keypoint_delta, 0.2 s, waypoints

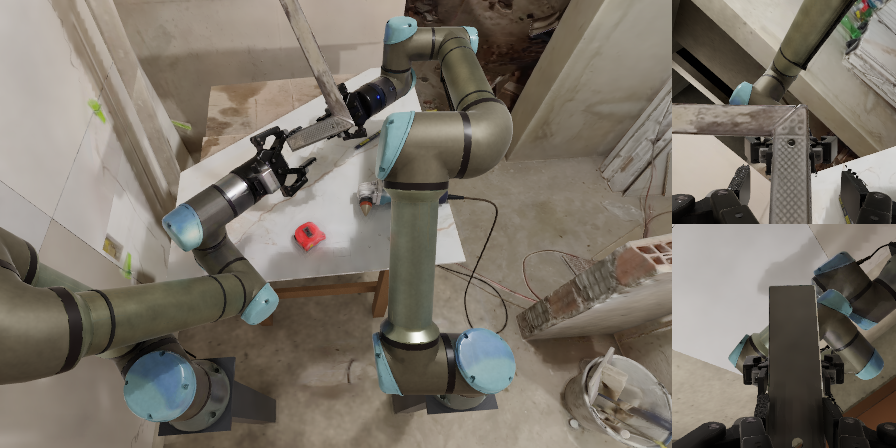R -29 619 602, -64 -18 -75, 43 72 -54, 40. L -80 602 533, 66 13 74, 43 74 -51, 67. Camera 961, -2 87 49, 100 2 0

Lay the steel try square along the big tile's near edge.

R500500500517528478483471521 L512519538499497503502503498
